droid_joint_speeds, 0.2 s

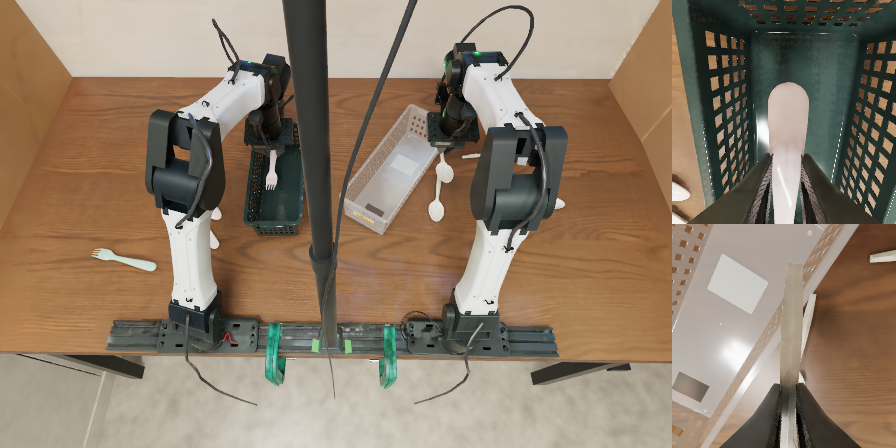R joints 3 111 96 -69 -1 2, 389 -241 136, 11 1 -99, -1 -100 -1, 10. L joints -17 119 100 -64 -3 -17, 414 145 94, 13 4 -99, 3 -100 -3, 18. Camera -182 -16 838, 48 1 -88, 1 -100 -1

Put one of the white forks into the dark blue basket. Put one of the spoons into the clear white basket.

[0.25, 0.36, 0.49, -0.16, 0.13, 0.86, 1.00, 0.00, 0.06, -0.38, 0.44, -0.01, 0.00, 1.00]
